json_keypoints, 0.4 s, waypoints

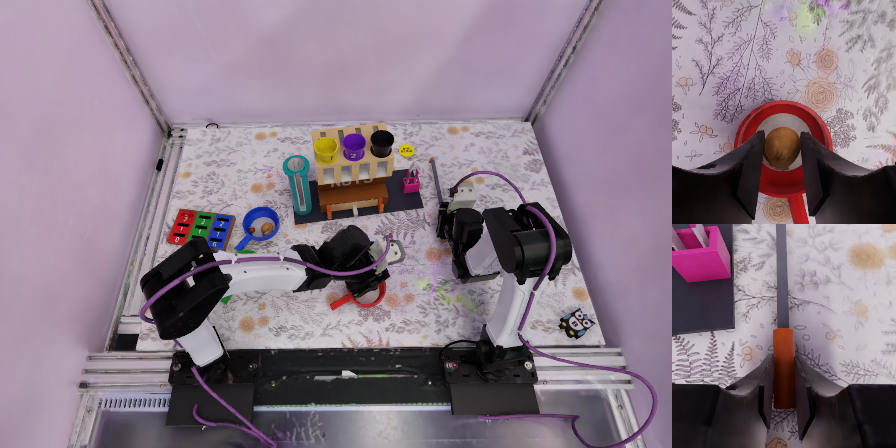R 399 -261 19, 93 4 -36, 3 -100 -2, 17. L 192 -54 71, 22 -69 -69, -95 -31 0, 31. Camera -180 15 967, 50 2 -86, 0 -100 -2
{"right": {"points": [287.4, -265.2, 62.1, 398.6, -242.4, 18.9, 399.7, -279.4, 18.2]}, "left": {"points": [166.2, 28.5, 153.7, 168.2, -61.9, 70.7, 216.5, -46.3, 70.5]}}

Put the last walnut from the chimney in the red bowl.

{"right": {"points": [286.7, -263.8, 62.8, 397.9, -242.4, 21.7, 399.7, -262.3, 21.1]}, "left": {"points": [166.1, 28.4, 153.7, 182.7, -57.2, 70.7, 201.8, -51.1, 70.6]}}
